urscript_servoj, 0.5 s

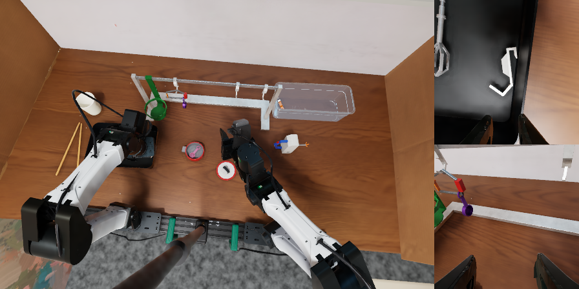R joints 37 64 27 19 9 12, 313 -58 204, 85 42 -32, 39 -91 -14, 41. L joints -6 76 46 -47 -4 -15, 253 237 97, 25 6 -97, 16 -99 -2, 18. Camera 17 -44 871, 34 2 -94, 10 -100 1
servoj([0.6543, 1.1251, 0.4730, 0.3257, 0.1485, 0.2136]) # right
rq_move(144) # right
servoj([-0.1113, 1.3222, 0.7997, -0.8253, -0.0784, -0.2545]) # left
rq_move(206) # left

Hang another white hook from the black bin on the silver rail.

servoj([-0.0866, 1.4660, 0.9061, -0.9870, -0.0934, -1.2143]) # left
rq_move(208) # left
